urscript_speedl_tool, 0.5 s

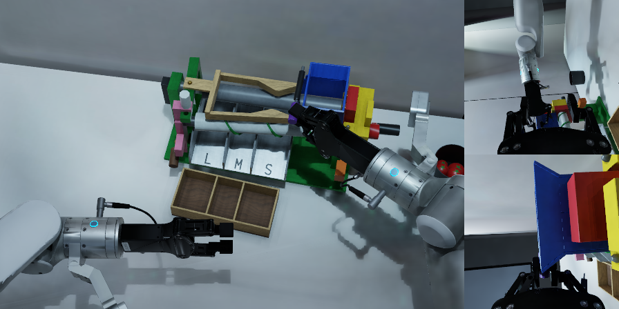R 99 841 538, -74 12 66, 12 99 -5, 13. L -15 866 355, 100 0 -1, 0 100 1, 51. Camera 1043, 0 87 49, 100 0 0

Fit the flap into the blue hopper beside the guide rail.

speedl(in_tool([0.001, 0.007, -0.001, 0.00, 0.00, 0.00]), a=5) # right
rq_move(255) # right
speedl(in_tool([0.000, 0.000, 0.000, 0.00, 0.00, 0.00]), a=5) # left
rq_move(69) # left
